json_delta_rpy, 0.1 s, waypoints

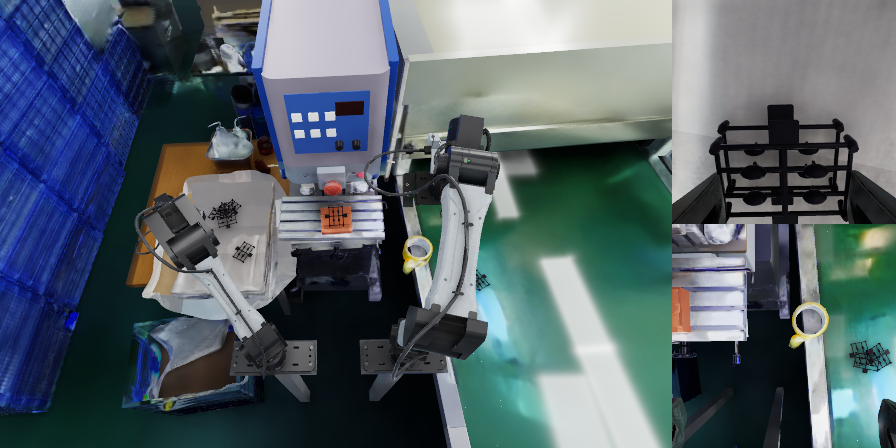R 273 -206 477, 46 0 -89, -1 -100 0, 98. L 345 428 103, 11 2 -99, 18 -98 0, 62. Camera -180 -4 1106, 52 1 -85, -1 -100 -1

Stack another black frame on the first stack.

{"right": {"position": {"x": -0.1, "y": 0.1, "z": 0.0}}, "left": {"position": {"x": 0.9, "y": 2.1, "z": -3.0}, "rotation": {"roll": 0.5, "pitch": -0.2, "yaw": -0.3}, "grip": 0.52}}
